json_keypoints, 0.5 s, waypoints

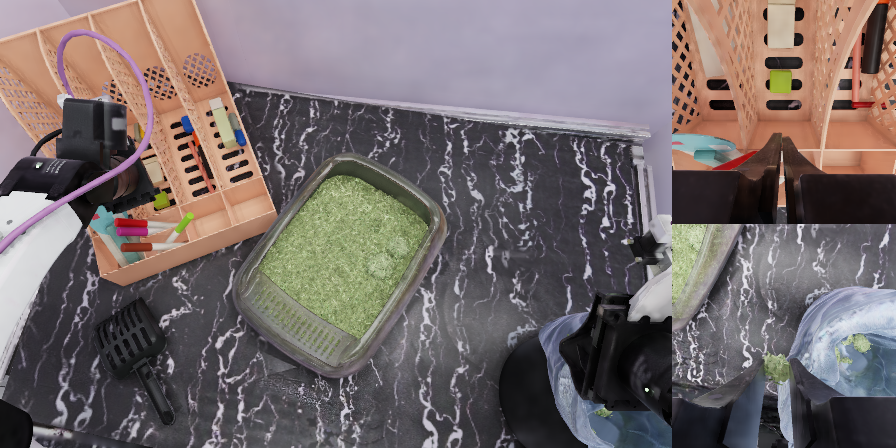R 296 -245 311, 55 11 -83, 13 -99 -4, 22. L 460 360 121, 44 27 -85, 52 -86 0, 0. Camera 229 2 775, 33 5 -94, 15 -99 0
{"right": {"points": [230.4, -257.8, 410.0, 293.7, -224.2, 311.5, 299.0, -265.4, 309.7]}, "left": {"points": [406.8, 327.1, 223.5, 465.4, 351.4, 121.2, 455.0, 368.5, 121.3]}}

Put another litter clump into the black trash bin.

{"right": {"points": [172.8, -358.4, 377.9, 243.5, -363.5, 280.6, 239.2, -383.0, 280.5]}, "left": {"points": [406.8, 327.0, 223.4, 465.4, 351.2, 121.0, 455.0, 368.3, 121.1]}}
